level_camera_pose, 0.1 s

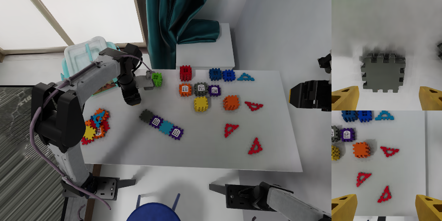R 360 420 198, 0 90 43, 100 2 -5, 59. L -167 665 337, 0 100 1, 30 0 -95, 60. Camera 719, -4 93 36, 100 4 0
R590605299500590543600502495059 L458666334500600501530500405060

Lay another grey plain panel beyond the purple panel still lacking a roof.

R590605300501590543600502495060 L458669334499600500528500404060
